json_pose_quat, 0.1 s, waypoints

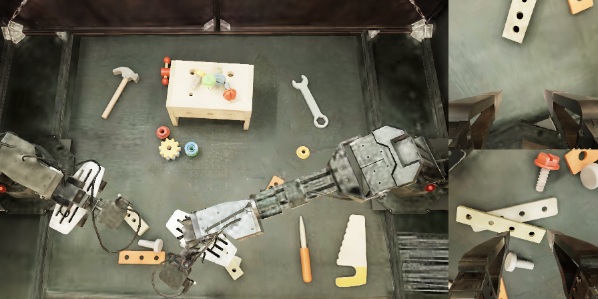R -172 34 63, -9 6 -99, 55 84 0, 49. L -82 288 88, 0 0 -100, -90 43 0, 50. Camera -221 -16 932, 30 0 -95, 0 -100 0
{"right": {"position": [-0.172, 0.034, 0.063], "rotation": [0.051, -0.286, -0.957, -0.015], "gripper": 0.049}, "left": {"position": [-0.082, 0.288, 0.088], "rotation": [0.000, -0.534, 0.846, -0.003], "gripper": 0.050}}

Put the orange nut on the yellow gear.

{"right": {"position": [-0.140, 0.000, 0.062], "rotation": [0.033, -0.262, -0.964, -0.008], "gripper": 0.048}, "left": {"rotation": [0.001, -0.528, 0.849, -0.005], "gripper": 0.049}}
